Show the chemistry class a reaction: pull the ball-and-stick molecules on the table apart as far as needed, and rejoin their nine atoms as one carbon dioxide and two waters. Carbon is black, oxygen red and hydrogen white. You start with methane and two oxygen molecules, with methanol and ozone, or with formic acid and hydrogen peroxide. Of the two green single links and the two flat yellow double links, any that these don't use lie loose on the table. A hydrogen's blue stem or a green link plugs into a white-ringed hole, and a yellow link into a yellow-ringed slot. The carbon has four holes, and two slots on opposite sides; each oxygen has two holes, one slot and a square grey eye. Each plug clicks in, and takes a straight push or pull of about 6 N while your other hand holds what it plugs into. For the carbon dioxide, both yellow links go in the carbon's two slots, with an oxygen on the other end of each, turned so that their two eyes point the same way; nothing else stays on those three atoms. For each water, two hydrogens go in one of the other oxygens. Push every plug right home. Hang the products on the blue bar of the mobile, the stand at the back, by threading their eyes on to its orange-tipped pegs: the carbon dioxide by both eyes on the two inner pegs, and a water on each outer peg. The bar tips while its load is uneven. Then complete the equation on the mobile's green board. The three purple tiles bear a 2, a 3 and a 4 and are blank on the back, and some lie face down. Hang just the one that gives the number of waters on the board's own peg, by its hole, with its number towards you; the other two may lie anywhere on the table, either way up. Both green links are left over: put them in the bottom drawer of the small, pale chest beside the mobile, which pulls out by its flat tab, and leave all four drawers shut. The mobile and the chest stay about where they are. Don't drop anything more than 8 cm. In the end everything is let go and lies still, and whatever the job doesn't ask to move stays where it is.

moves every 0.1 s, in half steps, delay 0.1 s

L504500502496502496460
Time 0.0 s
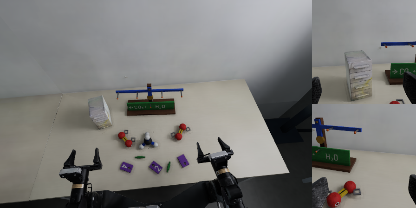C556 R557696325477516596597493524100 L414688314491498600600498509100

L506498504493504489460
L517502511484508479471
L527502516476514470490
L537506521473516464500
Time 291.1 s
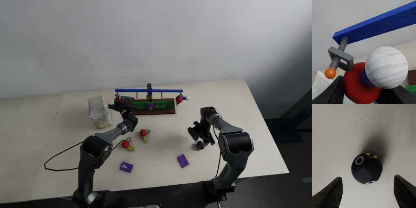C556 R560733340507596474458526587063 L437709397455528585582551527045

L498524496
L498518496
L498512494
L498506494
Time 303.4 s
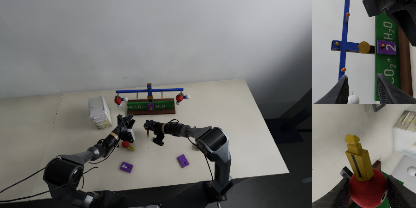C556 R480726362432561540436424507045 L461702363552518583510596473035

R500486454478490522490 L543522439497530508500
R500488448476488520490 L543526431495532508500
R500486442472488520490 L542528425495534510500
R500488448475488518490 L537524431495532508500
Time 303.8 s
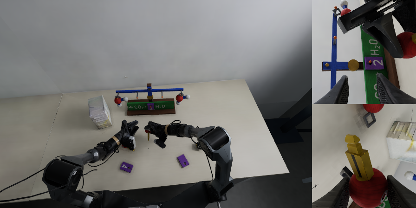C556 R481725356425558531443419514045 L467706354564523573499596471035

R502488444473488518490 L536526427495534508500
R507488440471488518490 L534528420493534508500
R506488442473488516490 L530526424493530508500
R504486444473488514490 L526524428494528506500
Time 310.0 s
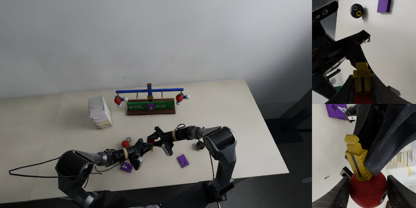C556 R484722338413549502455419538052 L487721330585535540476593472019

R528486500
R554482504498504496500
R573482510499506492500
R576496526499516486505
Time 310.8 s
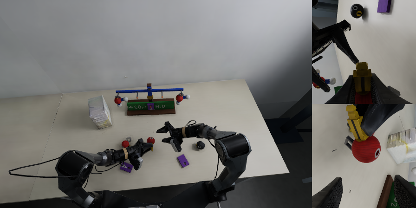C556 R501719346420557517455424546064 L487721330585535540476593472019

R577528562500544472500
R582522558500544474500
R586520557500546476500
R561514541499532482500
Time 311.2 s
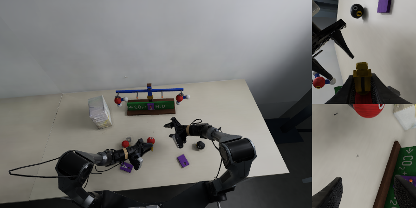C556 R511721354432566532457429555064 L487721330585535540476593472019

R565512537499532482500
R573510542501536482500
R562508533501528486500
R568508533501532484500
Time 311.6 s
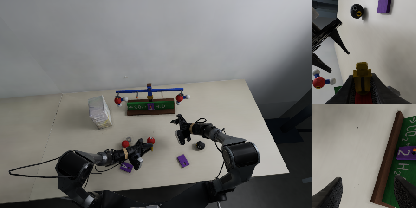C556 R522722360446571545463432563064 L487721330585535539476593472019

R578504534501538484500
R564504529501530486500
R572502530501534486500
R582498528503538486500
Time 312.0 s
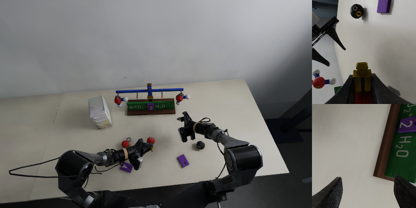C556 R531722364457573553470433568064 L487721330585535539475593472019

R568498523503530488500
R577496522503534486500
R585494523503538486500
R573496520503532488500
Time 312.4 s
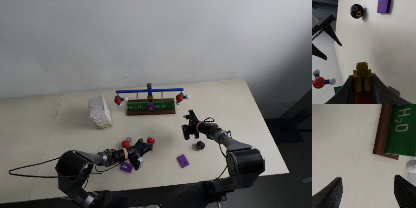C556 R540720367469574560477433571064 L487721330585535539475593472019

R579494518503534488500
R587490517505538488500
R571492513505532490500
R579496510503536488500
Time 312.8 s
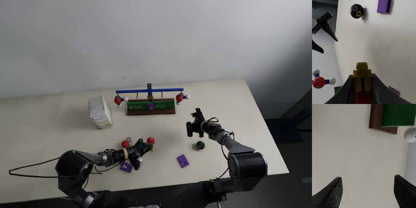C556 R551718369483574565486433573064 L487721330585535539475593472019

R590500509501540488500
R574502506499532490500
R580508498495536490500
R587512491491540489500
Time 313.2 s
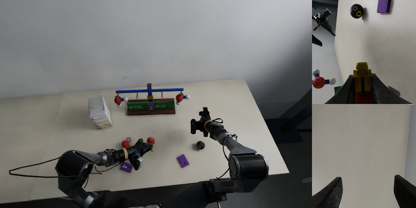C556 R562718370498574567497433574064 L487721330585535539475593472019

R569510489493532491500
R570518477485532491500
R573524465481534492500
R572532449472536494500
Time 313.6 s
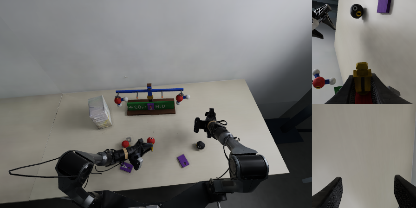C556 R572721367513578561510437577064 L487721330585535539475593472019

R569536441468538498500
R551540432464532503500
R536540427461530509500
R514538425461524515500
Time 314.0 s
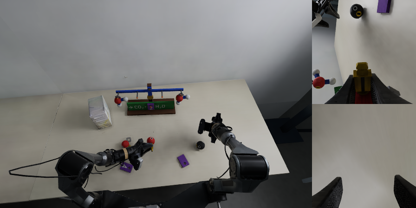C556 R581726358521587545525450583064 L487721330585535539475593472019

R500536424460520521500
R481530430464516525500
R469526433466512529500
R454518442469508534500
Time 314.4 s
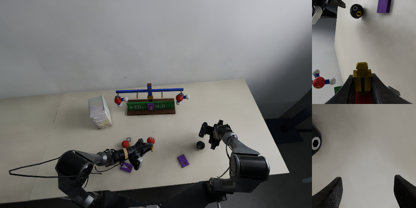C556 R578733344512597522542475587064 L487721330585535539475593472019

R452510450473504534500
R461504465480502527500
R464498475486500523500
R467496483488500521500
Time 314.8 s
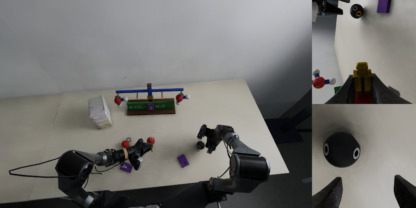C556 R572734338497599512547491588064 L487721330585535539475593472019

R469494488490498519500
R473494488493498517500
R479494490493498515500
R487496493493498510500
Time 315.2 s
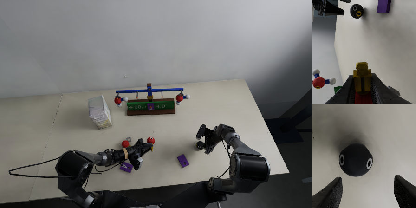C556 R567734336487599509548498588064 L487721330585535539475593472019

R487496493495496510500
R486494495495496510500
R482494495495496512500
R484494495495498512500
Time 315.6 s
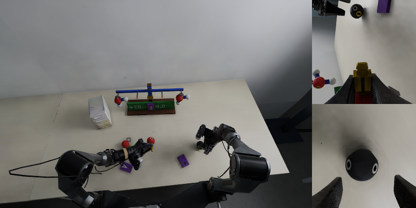C556 R564734336482598508548502588064 L487721330585535539475593472019

R490494495495498508500
R494496498496498504500
R498496498
hold
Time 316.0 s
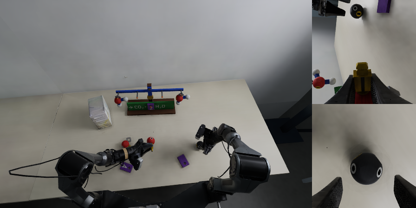C556 R563734335479598507548504587064 L487721330585535539475593472019

hold
hold
hold
hold
hold
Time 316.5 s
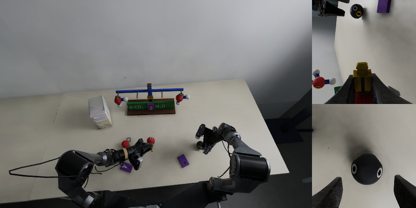C556 R562733335478597506548505588064 L487721330585535539475593472019

hold
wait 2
R498520502
R494532504
R491538507
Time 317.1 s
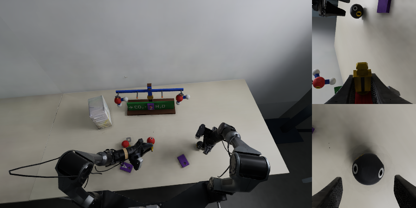C556 R562734335478597505547507588064 L487721330585535539475593472019

R492530505
R490526501
R490524499
R490524497502500498500
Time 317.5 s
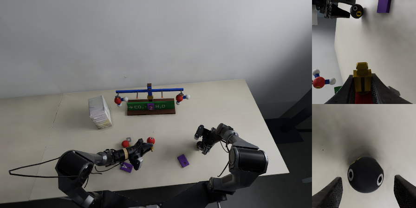C556 R562739336478598505548506588064 L487721330585535539475593472019

R490524497
R490520497
R492520497
R492520497
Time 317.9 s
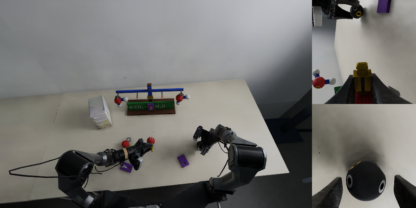C556 R561741336479598506548505588064 L487721330585535539475593472019

R492516497
R494510496
R494508496
R494506494
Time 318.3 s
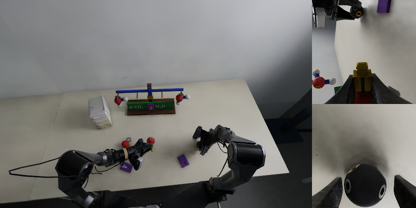C556 R561743337479598506548505588064 L487721330585535539475593472019

R494506494
R496506494
R496504496
hold
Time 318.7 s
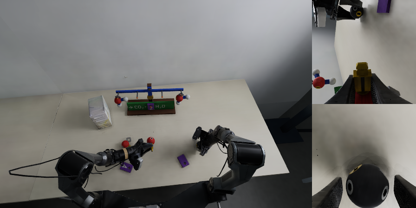C556 R560743336479598506548505588064 L487721330585535539475593472019

hold
R500500500500500500460
R500500500500500500460
R500500500500500500460
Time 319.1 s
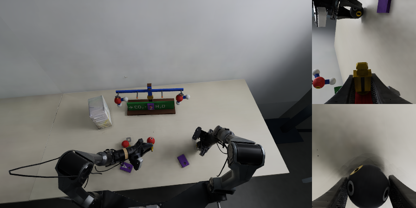C556 R560744336479598506548505588049 L487721330585535539475593472019

R500500500500500500460
R500500500500500500460
hold
hold
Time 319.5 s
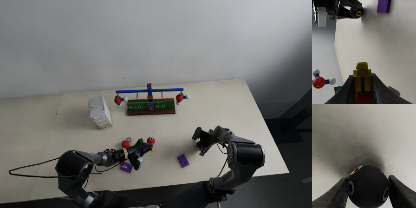C556 R560744336479598506548505588049 L487721330585535539476593471019

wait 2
R500490500 L506500498494500498490
R498480500 L510500497488500495490
R496466500502496498490 L521500494475500490490
R494452500504492498490 L529500492465500485490
R488454499506484494490 L535500491457500483490
R484460499509478491490 L537502489455500485490
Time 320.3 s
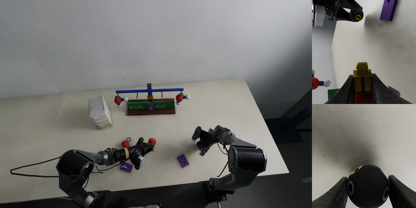C556 R559740336479598507546504589049 L489722329587535536481589459019

R480470498513472489490 L539502487455500485490
R478476498515470489490 L539502487453500486490
R476480496515468489490 L537504487453500488490
R477484492515468489490 L535504487453500488490
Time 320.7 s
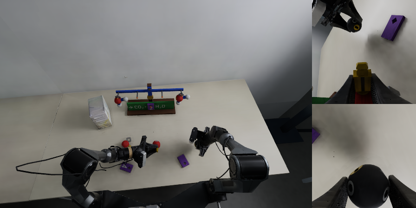C556 R555735335483598509532497595049 L495722326590535527489578438019

R477484492517466489490 L535506485453500490490
R478484494519466489490 L535506485452500492490
R476484496521466490490 L535504483450500492490
R476484496521468490490 L533504485450498494490
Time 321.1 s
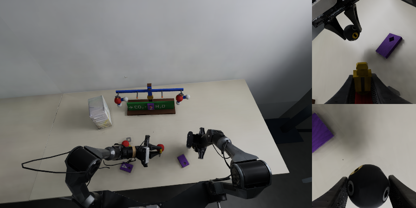C556 R550733333485598514514488598049 L500723323591536519493559420019

R476484496521468490490 L533506483452498496490
R476482496521468492490 L531506482452498496490
R476482494521468492490 L531508482452500498490
R474482494521466494490 L531508482452498500490
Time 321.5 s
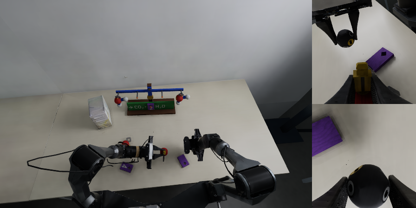C556 R546732332486597521495479598049 L505725319592537510495536407019

R474482494521466494490 L531506482452498500490
R472482494521466494490 L530506480452498502490
R472480494523468494490 L529508482452498504490
R473480492522468496490 L530508480452498504490
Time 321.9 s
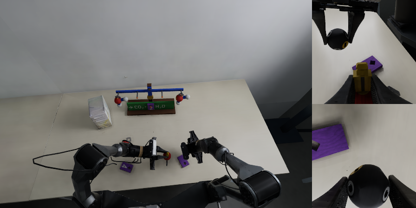C556 R541730330485595527476470592049 L509726316592539501497510401019

R473480492522468496490 L528510480453498506490
R473480492522468496490 L528510480453496508490
R471480490522466498490 L528508480453496508490
R471480490522466498490 L526508480453496510490
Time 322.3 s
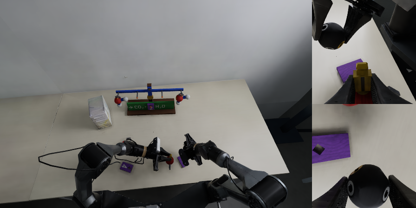C556 R536728328482593533459462583049 L513727312590542492499483401019

R471478488522466500490 L525510482455496513490
R471478488522468500490 L524510480455496513490
R469478486522468500490 L524512480455494515490
R469478486522468500490 L524514480455494515490
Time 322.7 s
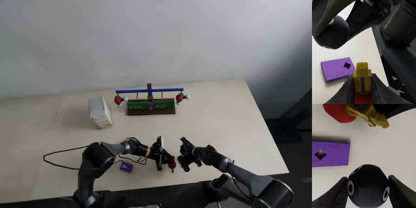C556 R531725324475589538444455570049 L516728308588545483504458409019

R473480488520472502490 L524512480457494517490
R477482490518476503490 L523512482459494517490
R484484495514484503490 L517506487471496512490
R490486499510490503490 L515508489475496512490
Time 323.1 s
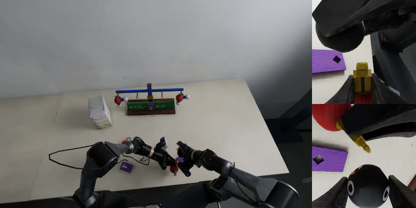C556 R527724322469586541434450557049 L519730305585547475512438423019

R494488504508496503490 L515506489477496510490
R496490506508496503490 L515506489475496510490
R496490506506498502490 L517502493477496510490
R496490506 L518498499479496510490
